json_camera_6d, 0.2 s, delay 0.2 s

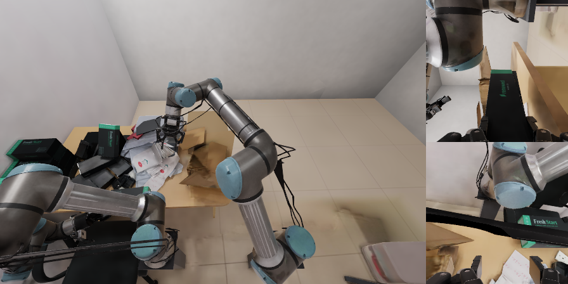R -226 32 858, -18 95 27, -97 -13 -22, 60. L -528 353 889, 90 -33 28, -1 64 77, 47. Camera 987, 1 -64 -77
{"right": {"position": [-0.226, 0.032, 0.858], "rotation": [0.174, 0.300, -0.938, -0.967, -0.125, -0.220], "gripper": 0.060}, "left": {"position": [-0.528, 0.353, 0.889], "rotation": [0.439, 0.694, -0.571, -0.006, 0.638, 0.770], "gripper": 0.047}}

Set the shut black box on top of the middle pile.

{"right": {"position": [-0.226, 0.032, 0.858], "rotation": [0.174, 0.301, -0.938, -0.968, -0.125, -0.220], "gripper": 0.060}, "left": {"position": [-0.556, 0.338, 0.871], "rotation": [0.495, 0.674, -0.548, -0.010, 0.635, 0.772], "gripper": 0.007}}
